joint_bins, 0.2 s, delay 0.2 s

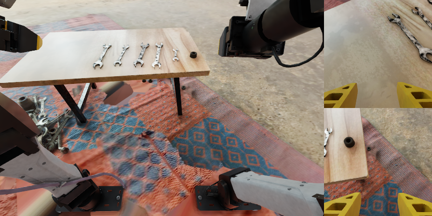R joints 18 65 101 -78 17 15, 249 -187 391, 76 -5 -65, -7 -100 0, 37. L joints 44 89 118 -89 48 58, 298 338 391, 76 -29 -59, -41 -91 -8, 41. Camera -88 -3 554, 66 -1 -75, -1 -100 1

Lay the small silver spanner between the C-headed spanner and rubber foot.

127 128 128 128 127 127 100 128 128 128 128 128 128 114
